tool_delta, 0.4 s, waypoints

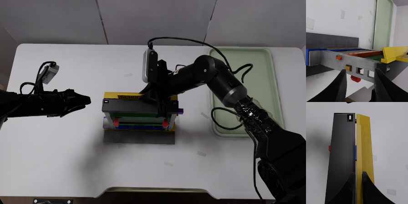R -22 680 292, -71 70 2, 2 -1 100, 6. L -196 709 279, 76 59 27, 60 -80 7, 31. Camera 929, 1 93 37, 100 -1 0

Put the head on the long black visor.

R500496501501500500494 L500500500500500500499
